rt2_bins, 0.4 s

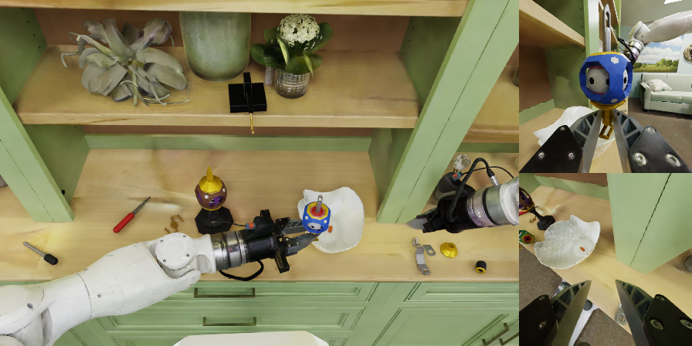R 495 -390 146, 38 41 -83, 52 -84 -17, 41. L 465 -144 162, 24 -97 -2, -97 -24 1, 14. Camera 2 2 909, 65 -4 -76, -3 -100 2

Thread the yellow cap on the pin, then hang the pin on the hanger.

0 127 85 111 108 145 81 139 128 128 128 128 128 128 255
